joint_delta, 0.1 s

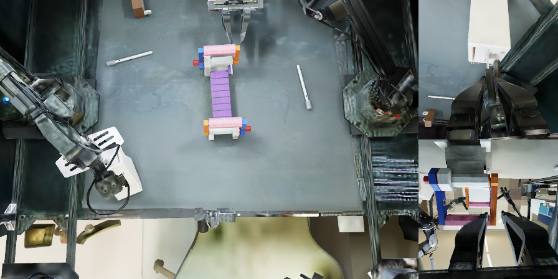R joints -42 54 -39 55 121 54, 164 -46 124, -94 -3 -35, 4 -100 -4, 21. L joints -46 -17 29 -1 86 11, -153 313 170, 10 12 -99, -54 84 5, 11. Camera -291 28 1039, 18 1 -98, -1 -100 -1

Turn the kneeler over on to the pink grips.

R500500500500500500501 L486536482508511482489
